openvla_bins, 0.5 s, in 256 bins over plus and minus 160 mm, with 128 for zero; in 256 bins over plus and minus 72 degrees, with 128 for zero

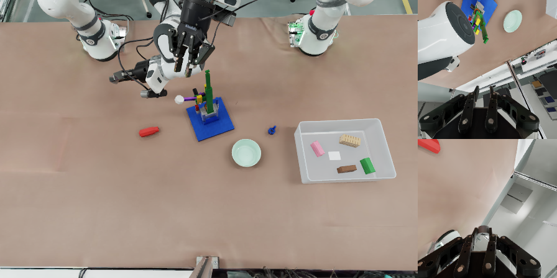R -344 -225 917, -92 8 38, -35 24 -90, 30. L -69 -184 661, -29 84 46, 82 47 -33, 28. Camera 1022, -4 -35 -94

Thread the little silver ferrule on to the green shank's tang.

179 54 161 86 107 119 0 128 128 128 128 128 128 84
